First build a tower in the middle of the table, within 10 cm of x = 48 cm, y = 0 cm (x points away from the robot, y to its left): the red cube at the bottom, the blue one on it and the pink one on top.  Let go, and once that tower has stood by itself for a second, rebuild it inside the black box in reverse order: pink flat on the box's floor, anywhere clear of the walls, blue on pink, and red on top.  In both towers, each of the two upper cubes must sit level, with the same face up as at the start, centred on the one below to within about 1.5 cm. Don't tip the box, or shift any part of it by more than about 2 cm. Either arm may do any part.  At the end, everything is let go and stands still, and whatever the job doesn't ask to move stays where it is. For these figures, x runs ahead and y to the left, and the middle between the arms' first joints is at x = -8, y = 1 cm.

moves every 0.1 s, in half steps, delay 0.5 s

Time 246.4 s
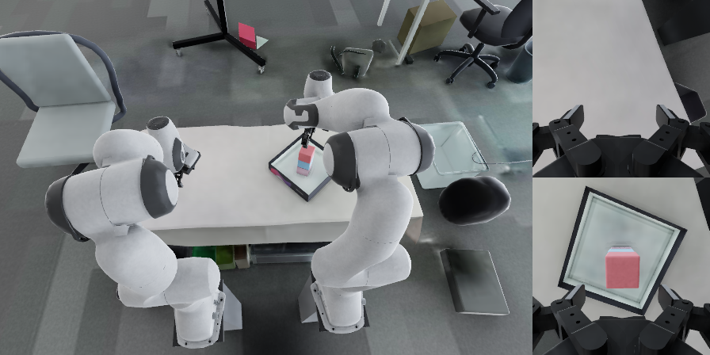C560 R536742437500600500459500409085e551622334 L410752397501600499460500408085e426615308

hold
hold
hold
hold
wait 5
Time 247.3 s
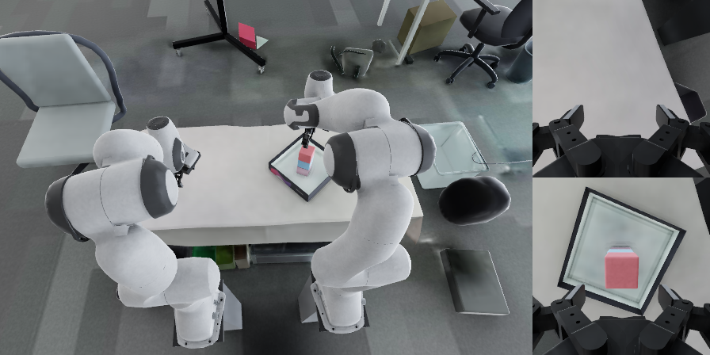C560 R537742436500600500460500408085e551621334 L410752397501600499460500408085e426615308

hold
hold
hold
hold
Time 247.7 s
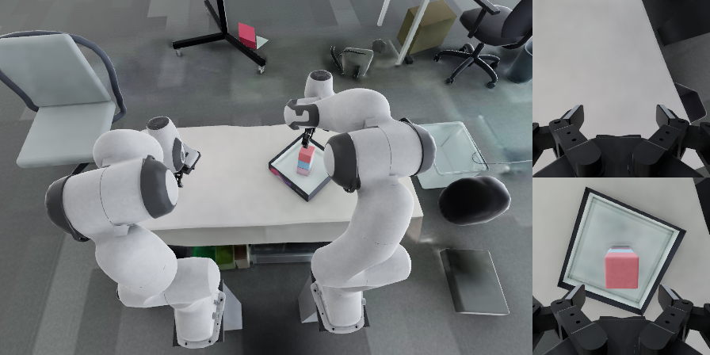C560 R536742437500600500460500408085e551621334 L410752397501600499460500408085e426615308

hold
hold
hold
hold
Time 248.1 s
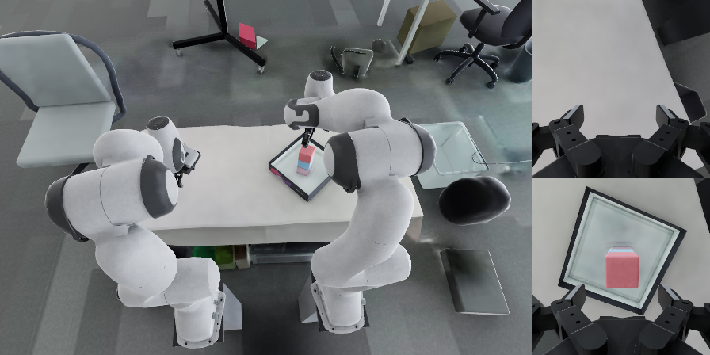C560 R536742437500600500460500408085e551621334 L410752397501600499460500408085e426615308

done
